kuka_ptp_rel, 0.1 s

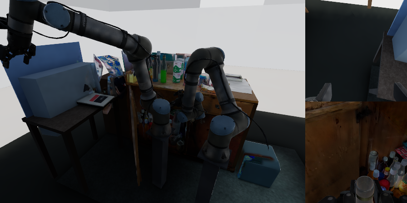R joints -23 -126 -141 55 109 -11, 252 286 598, 2 88 -48, 100 -3 -1, 28. L joints 68 -105 -55 -86 72 40, -538 649 1045, -23 46 -86, 92 40 -3, 88. Camera -753 -248 1201, 74 50 -45, 56 -83 0

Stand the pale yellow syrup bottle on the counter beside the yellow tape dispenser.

R: PTP_REL {A1 0.18, A2 4.00, A3 1.39, A4 -5.28, A5 0.08, A6 0.14}
R: GRIP(0.0)
